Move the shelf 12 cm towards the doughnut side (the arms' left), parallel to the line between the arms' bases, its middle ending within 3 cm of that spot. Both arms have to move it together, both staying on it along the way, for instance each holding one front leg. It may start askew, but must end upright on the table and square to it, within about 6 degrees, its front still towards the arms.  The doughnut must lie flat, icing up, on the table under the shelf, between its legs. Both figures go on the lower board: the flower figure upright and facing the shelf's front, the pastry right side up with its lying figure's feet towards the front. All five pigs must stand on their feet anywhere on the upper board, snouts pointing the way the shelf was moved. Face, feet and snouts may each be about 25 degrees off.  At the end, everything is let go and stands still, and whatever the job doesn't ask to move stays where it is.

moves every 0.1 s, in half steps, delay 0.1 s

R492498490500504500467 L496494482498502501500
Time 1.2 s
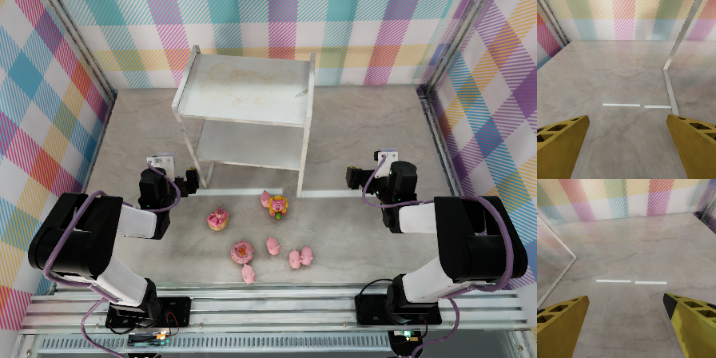C561 R566697370484547587599509513093 L424699372498546589600498503093

R486494479502510499467 L494488464494504502500
R472490461504514499483 L486466443504506501500
R459476451508518497500 L482442436515510501500
R448460442514520497500 L489430432524510502500
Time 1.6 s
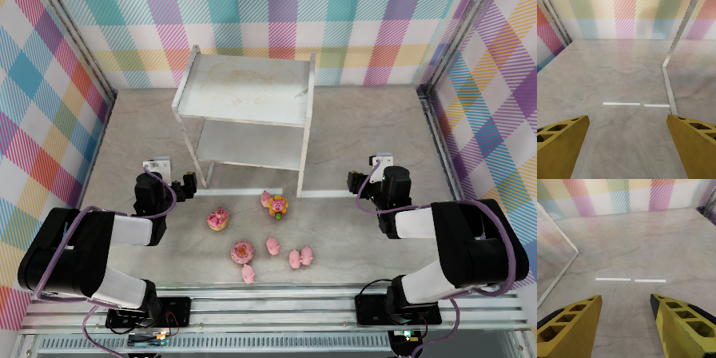C561 R561698366486548586599508512060 L422696366499546589600497503093

R444456437516522497500 L503426431527512503500
R445458433518524496500 L536416445527512505500
R449458433520526497500 L558410461523512505500
R451456439525528498500 L579410479515512505500
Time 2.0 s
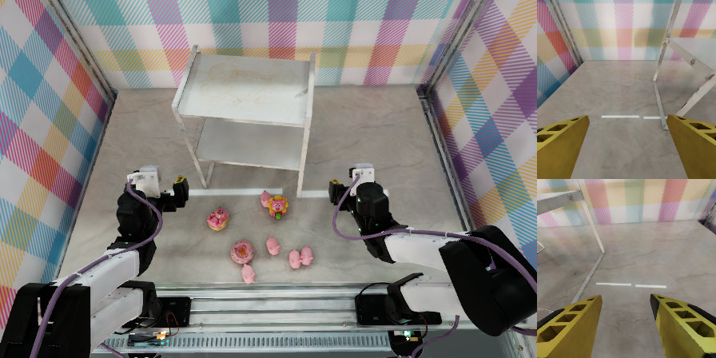C561 R543691354486540591599505513060 L426679355506527596600497495093

R451452445527528499500 L574412489508506506500
R445450458530526502500 L565408503506500504500
R435446472533522503500 L553406507507498502500
R432446494531520504500 L537418508508496497500
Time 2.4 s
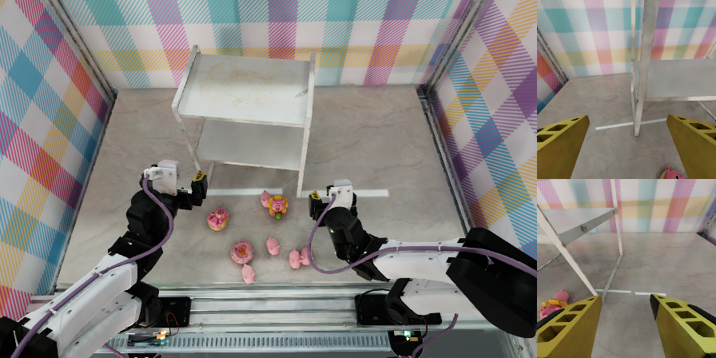C561 R529688344488531594599499513060 L441666354514523596599501485093

R429440508530516508500 L528428507509498495500
R447452512524514508500 L513450506507496495500
R458470508518510504500 L506466504503496497500
R480480505511508500500 L499476504503496497500
